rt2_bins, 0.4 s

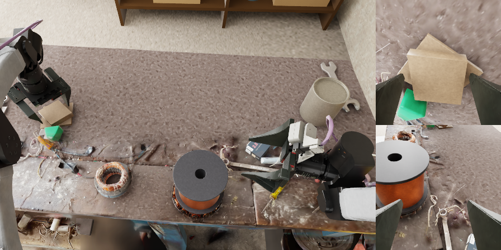R 296 -150 134, 29 96 -2, 96 -28 8, 87. L 496 403 37, 15 20 -97, 74 -67 -3, 87. Camera 1 -10 715, 55 1 -84, 1 -100 0

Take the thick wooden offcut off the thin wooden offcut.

0 128 128 128 128 128 128 0 128 128 124 128 128 128 0
